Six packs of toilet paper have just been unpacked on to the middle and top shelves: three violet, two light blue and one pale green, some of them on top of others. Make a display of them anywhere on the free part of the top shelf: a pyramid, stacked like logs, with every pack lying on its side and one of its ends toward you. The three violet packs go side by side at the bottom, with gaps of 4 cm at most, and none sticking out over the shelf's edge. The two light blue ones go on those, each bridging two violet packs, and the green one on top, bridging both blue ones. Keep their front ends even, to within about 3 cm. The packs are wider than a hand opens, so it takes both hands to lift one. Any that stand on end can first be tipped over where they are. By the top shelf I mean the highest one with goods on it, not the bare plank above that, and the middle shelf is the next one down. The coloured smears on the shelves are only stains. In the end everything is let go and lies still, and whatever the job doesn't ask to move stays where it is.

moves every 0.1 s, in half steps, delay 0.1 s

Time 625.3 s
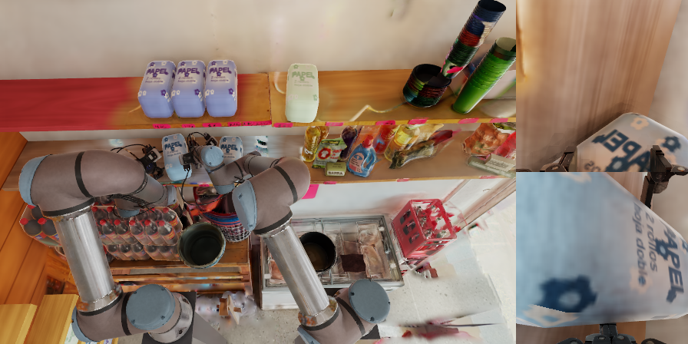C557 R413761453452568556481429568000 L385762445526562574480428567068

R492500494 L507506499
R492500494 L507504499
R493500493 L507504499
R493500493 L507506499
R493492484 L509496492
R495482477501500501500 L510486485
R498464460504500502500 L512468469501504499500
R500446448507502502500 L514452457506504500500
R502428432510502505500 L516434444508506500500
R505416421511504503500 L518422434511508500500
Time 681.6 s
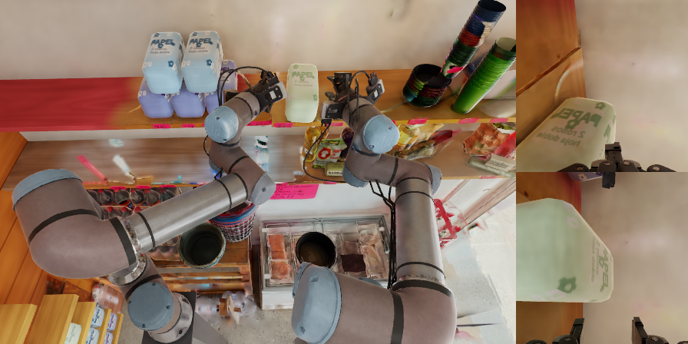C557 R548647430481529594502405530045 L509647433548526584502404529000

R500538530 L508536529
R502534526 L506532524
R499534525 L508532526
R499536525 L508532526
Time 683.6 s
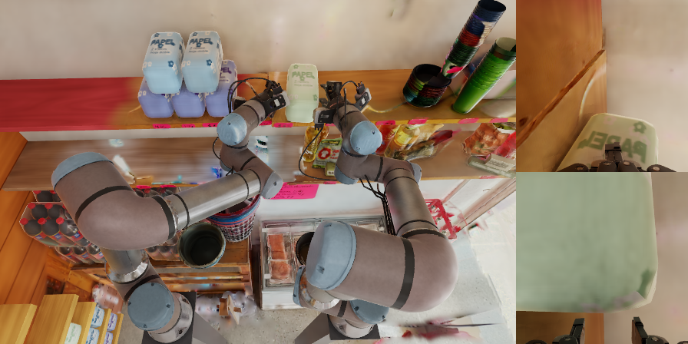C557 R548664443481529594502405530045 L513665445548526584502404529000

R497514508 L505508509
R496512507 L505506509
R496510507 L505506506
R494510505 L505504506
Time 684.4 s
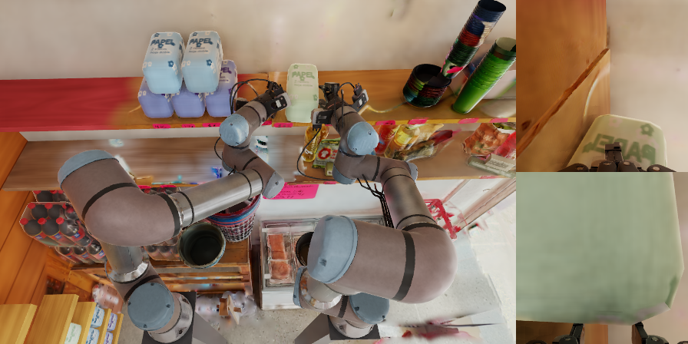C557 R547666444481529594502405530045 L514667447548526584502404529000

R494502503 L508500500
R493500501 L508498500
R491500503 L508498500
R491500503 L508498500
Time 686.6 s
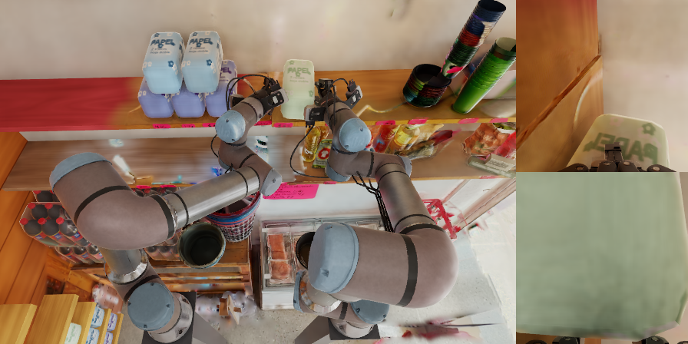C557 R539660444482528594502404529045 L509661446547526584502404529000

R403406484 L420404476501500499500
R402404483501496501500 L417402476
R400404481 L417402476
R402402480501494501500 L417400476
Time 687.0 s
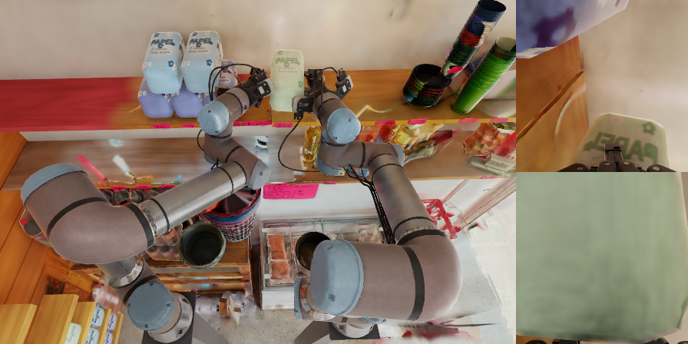C557 R530651442482528594502404529045 L500651444547526585502404529000

R400400478501494501500 L417400476501500499500
R402402480501494501500 L417400476
R400402481 L416400477
R399404483 L414402479501500499500
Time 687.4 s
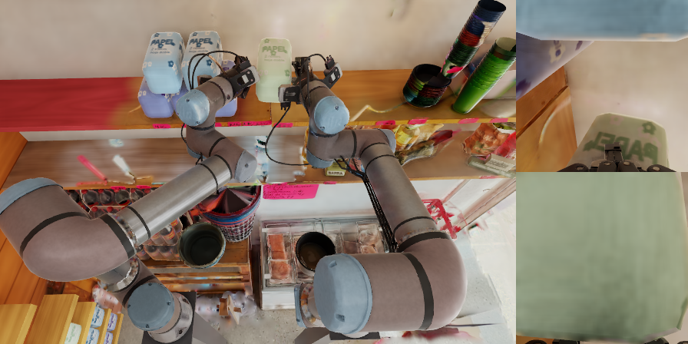C557 R519640440481528594502404528045 L489640442546526585501404528000

R396404485 L413402480
R396408488500496500500 L411406482
R394410490 L410408486500500500500
R393412494503496500500 L408410490
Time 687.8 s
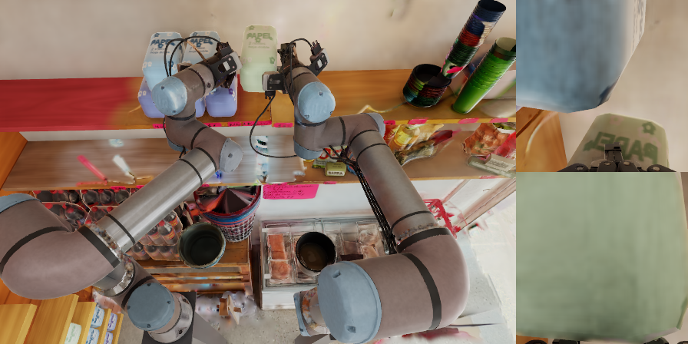C557 R506627439480527594501404528045 L476627440545525586501404528000

R390414496 L405412493503500500500
R387416499506496500500 L402414498504502499500
R384418502506498500500 L400416501507502499500
R384422505507498502500 L399418504507504499500
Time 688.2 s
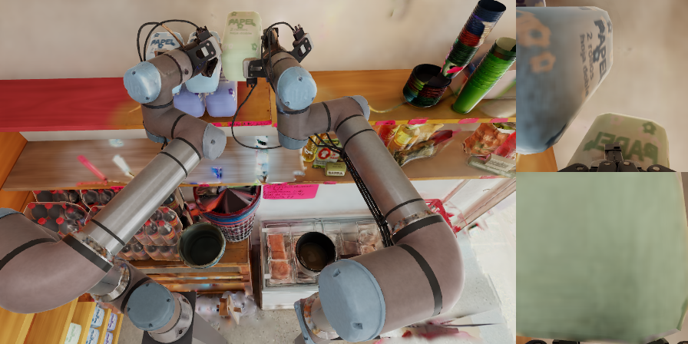C557 R494617439479526594501404527045 L464617440544524586501404527000

R382424506508500500500 L399420507510504499500
R388428506508500500500 L405426507510506499500
R394434506510502499500 L412432508510506499500
R419452504507500499500 L438450506508506500500
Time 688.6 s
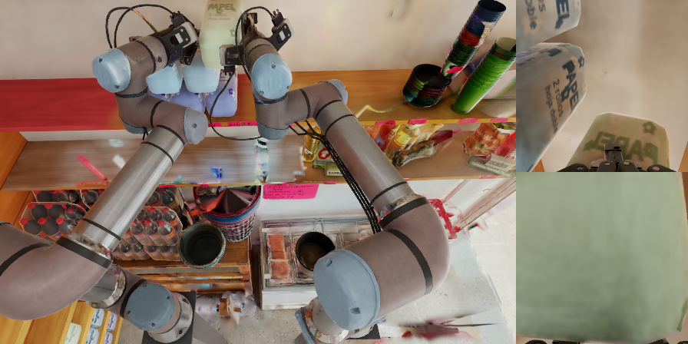C557 R481607440480522595501403523045 L451608441545521587501403523000

R443470501 L462466503506504500500
R465484500 L482480501
R477494499 L496490498
R484498498 L501494499
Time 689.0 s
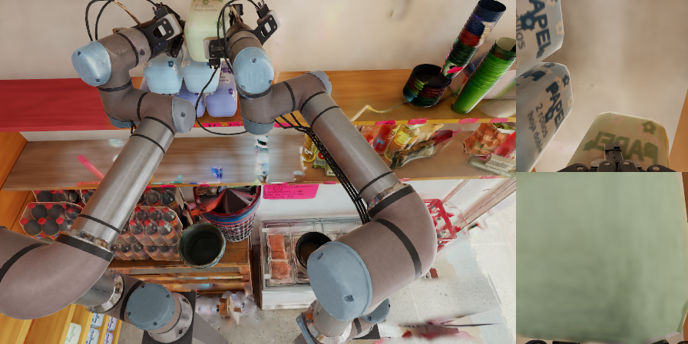C557 R476604441481520596501402521045 L445604442546519587501402521000

R487500498 L504496499
R489500497 L506496497
R489502497 L506498497
R479496498501498501500 L497492500501504499500
R470490500503500500500 L487486501
R460490502 L476486503504504499500
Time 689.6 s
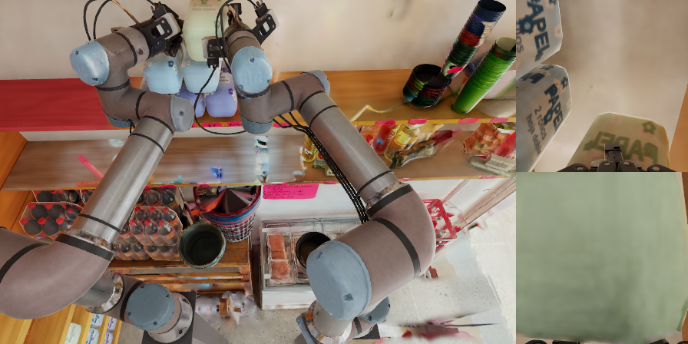C557 R475603441481520596501402521045 L445604442546519587501402521000

R452494504 L469490505504504499500
R446498504504500502500 L464494506506504500500
R449502504 L466498505506504500500
R447506505 L464502506
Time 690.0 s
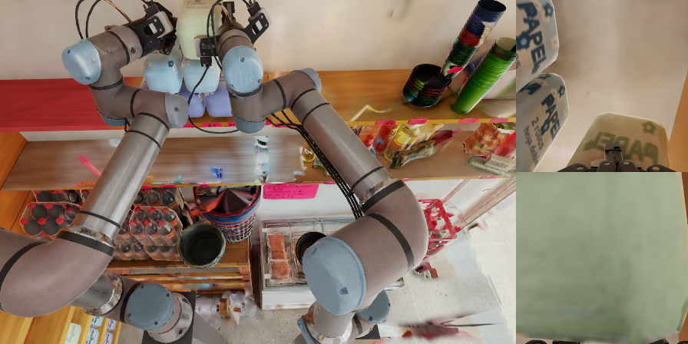C557 R470602441482518597501402519045 L440603443547517587501402519000

R447510505 L464504506
R446512507 L463508507
R446514510 L463510507
R446514510 L462512509
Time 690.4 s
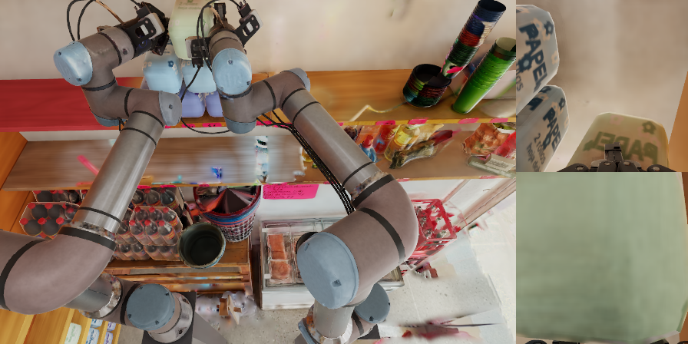C557 R465604442482518597501402518045 L435604444547516587501402518000

R444516511 L462512509
R444516511 L462512509
R454512507 L473508506
R456514508500496500500 L474510508499500499500
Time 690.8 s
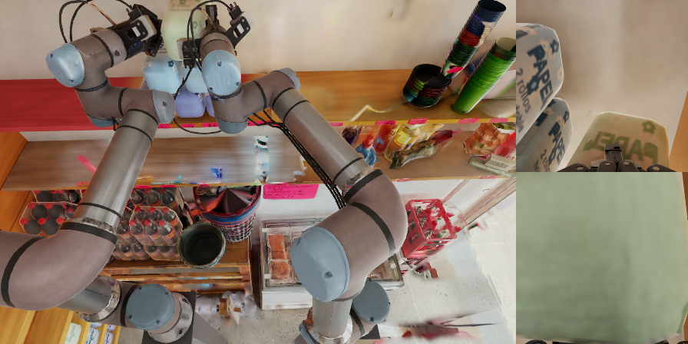C557 R460605444482518597501402518045 L430605446547516587501402518000

R459516511497494500500 L476512509
R459518514497494500500 L476514512496498498500
R457520516496494501500 L476516512
R459520514496494501500 L477514513494498500500
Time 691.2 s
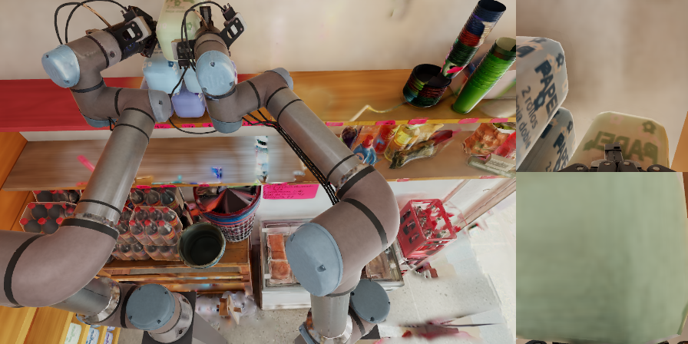C557 R456607446481518596501402519045 L425607447546517587501402519000

R463518513496494501500 L480512511
R467516512494494500500 L486512511
R471516513494492500500 L488512511494498500500
R474516513494492500500 L491512511
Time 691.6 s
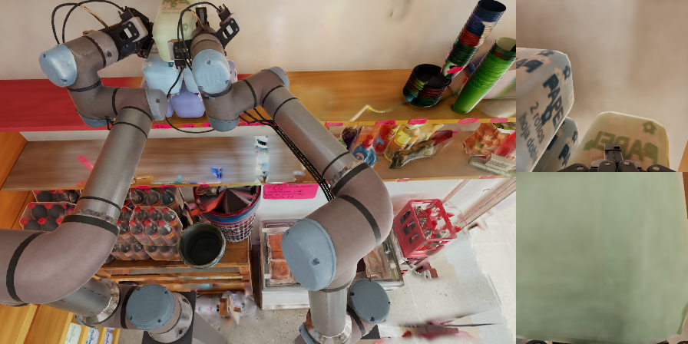C557 R453609448480520596501402520045 L423609449545518588500402520000

R477516513493492501500 L494512511494498500500
R477516513493494501500 L495512510494498500500
R478516512493494501500 L497510508494498500500
R480514511494494500500 L498510507
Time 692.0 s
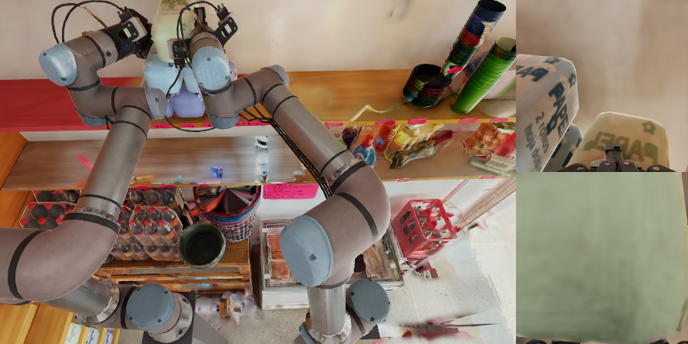C557 R451611450478522595501403523045 L421611450543521588500403523000

R481512509494494500500 L498508507494500500500
R483512508496494501500 L501508507
R484510507496494501500 L501506507496500498500
R484510507496496501500 L503506506
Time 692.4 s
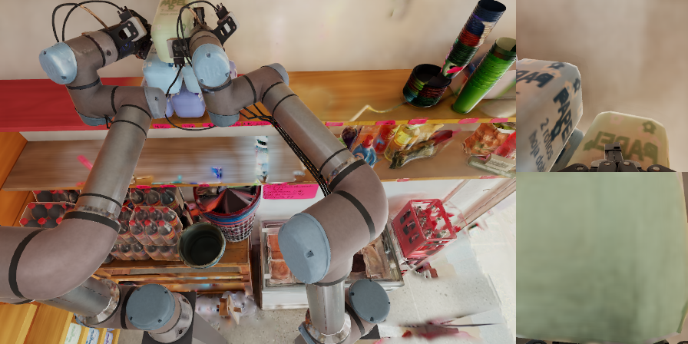C557 R450612451476524594500403525045 L420612451542522588500403525000

R486508505 L503504503497500500500
R486508505 L503504503
R487508504497496500500 L506504503497500500500
R487506504 L506502503
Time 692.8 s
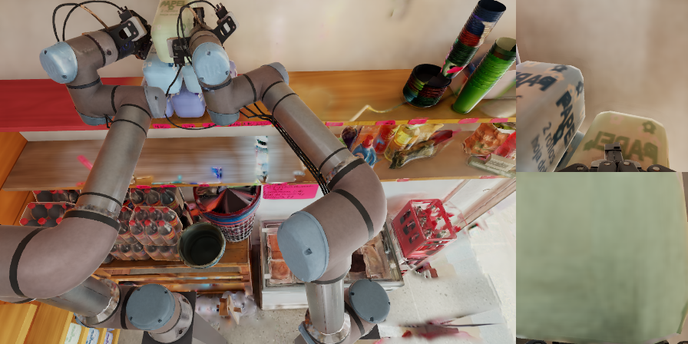C557 R450613452476525594500403526045 L419613452541523588500403526000

R489506502497494500500 L506502503497500500500
R489506502496494501500 L507502504
R489506502496494501500 L507504504497500500500
R489506502496496501500 L507504504
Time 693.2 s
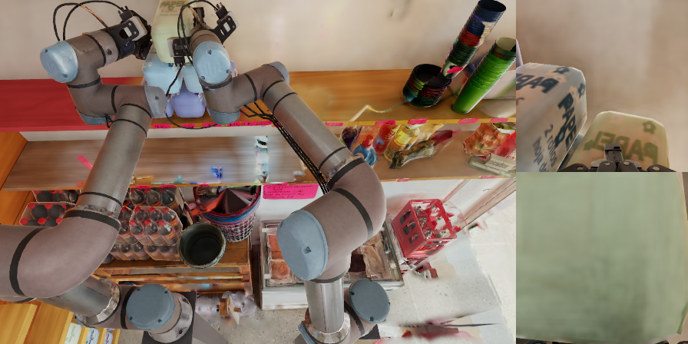C557 R449613453475526593500404527045 L419613452541524588500404527000

R489506502 L507502504496500498500
R490506504497496500500 L506502503
R490506504 L506504503
R490506504 L507502502
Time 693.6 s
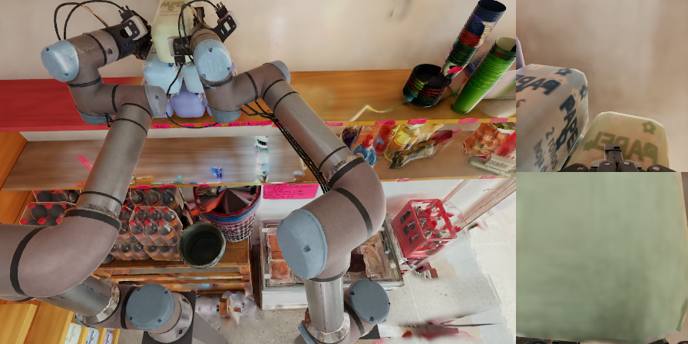C557 R449614454474527593500404528045 L419614453540525588499404528000

R490504501 L507502502
R490504501 L508500500
R490502498 L508498500
R490502498 L507498499
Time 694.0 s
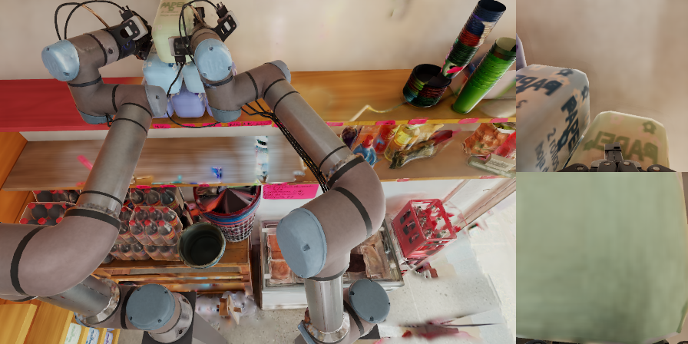C557 R449614454474528592499404528045 L419615453540526588499404529000

R490502498 L507498499
R490502498 L507498499
R492502497 L507498499
R492502497 L507498499
R499500496 L501498499
R504500496 L494496497
R508494485 L492490488
R511488476 L489484477
R513462438 L488460437
R514440401 L489436398
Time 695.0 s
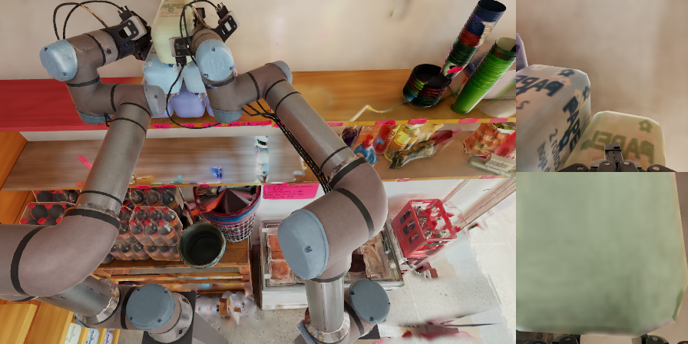C557 R450614453473528592499404529045 L418614452541526587499404529000

R513422370 L492418368
R513408348 L494408347
R510428379499500501520 L494426377500498500540
R514430383499500501520 L491428379500498500540
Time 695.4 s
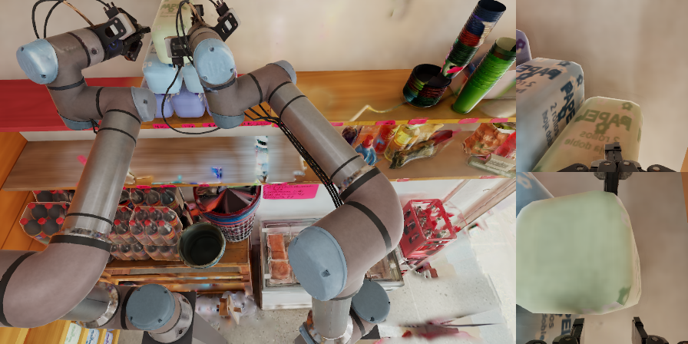C557 R451606439473528592499404529045 L417605439541526588499404529000

R519432389499500501520 L487430384500498500540
R524428385497500500540 L484428383500500500540
R527424379500500500532 L484424381500500500540
R521442406500500500522 L487440408500500500540
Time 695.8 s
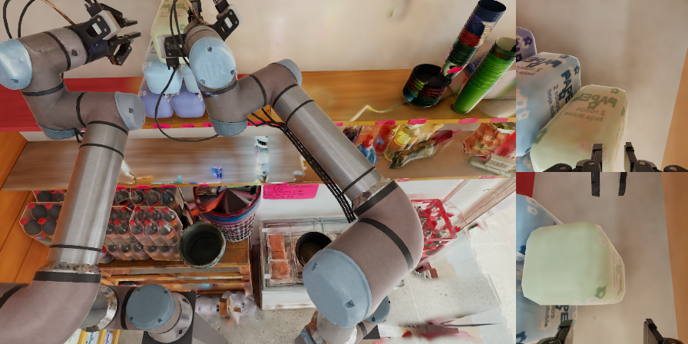C557 R453596424472528592499404529065 L415596423540526588499404529036

R516460435500500500522 L491456435500500500540
R510478464500500500512 L494472462500500500540
R505490482 L496484479500500500540
R503494492 L498490489500500500534
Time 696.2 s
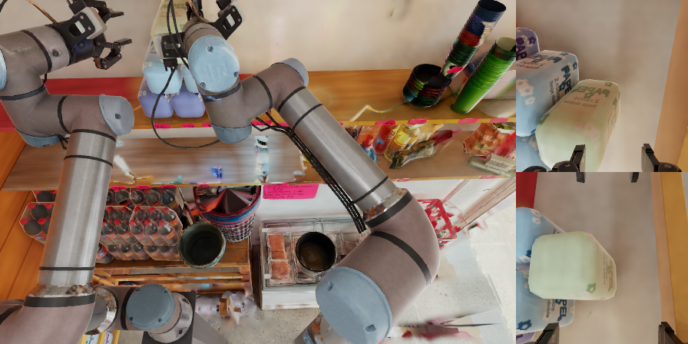C557 R455591416472528592499404529087 L414592416540526588499404529060

R502498496 L499492493500500500520
L500494494500500500510
L500496497500500500506
hold
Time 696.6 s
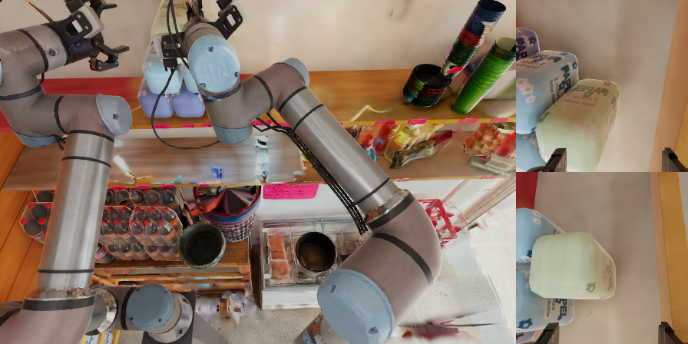C557 R455591415472528592499404529087 L414591415540526588499404529086

hold
hold
hold
hold
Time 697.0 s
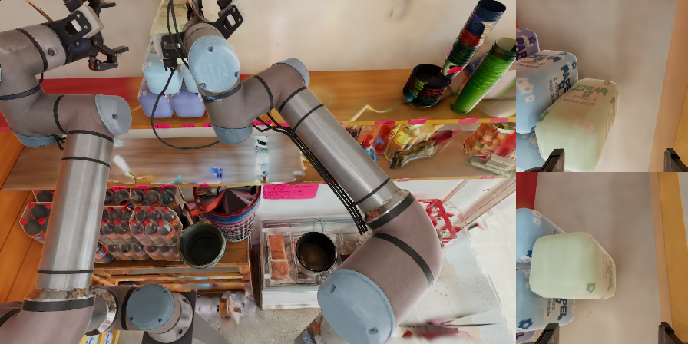C557 R455591415472528592499404529087 L414590415540526588499404529087

hold
hold
hold
hold
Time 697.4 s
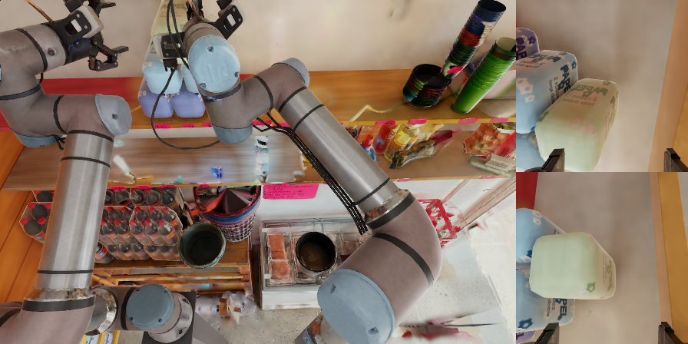C557 R455591415472528592499404529087 L414590415540526588499404529087

hold
hold
hold
hold
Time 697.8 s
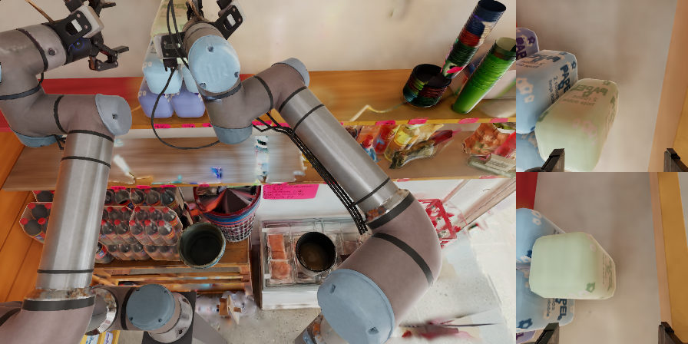C557 R455591415472528592499404529087 L414590415540526588499404529087

done
